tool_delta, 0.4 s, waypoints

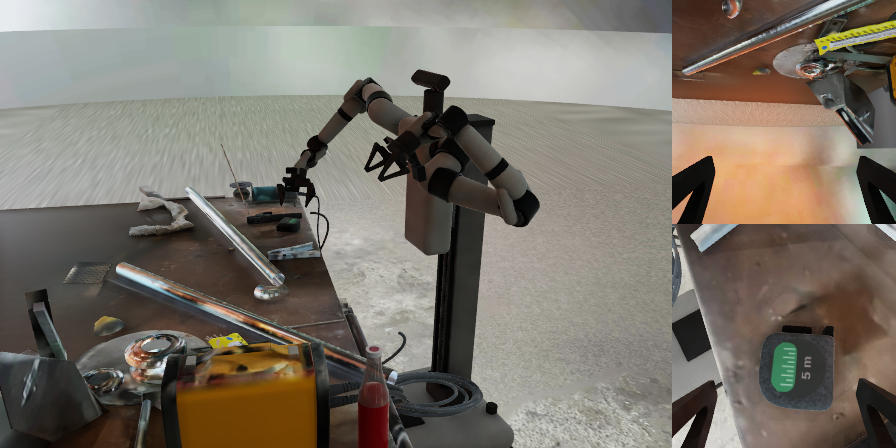R -153 724 2196, -13 74 -66, -98 1 19, 89. L 101 436 1581, -74 63 -25, 33 1 -95, 89. Camera 816, 0 34 94, 100 0 0

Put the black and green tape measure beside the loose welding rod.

R496508493498504502500
